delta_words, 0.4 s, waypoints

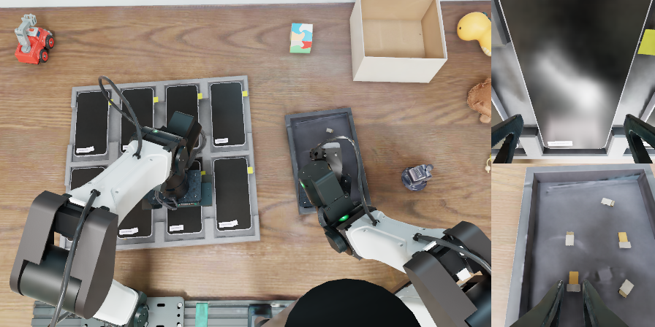R 145 861 278, -2 72 70, 100 -1 4, 19. L -150 854 210, 0 99 -12, 100 1 6, 92. Camera 885, -2 94 33, 100 2 0

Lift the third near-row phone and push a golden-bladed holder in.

R right 1 down 6 near 1 tipaway 0 open 1 L right 1 down 10 away 2 tipaway 0 open 1
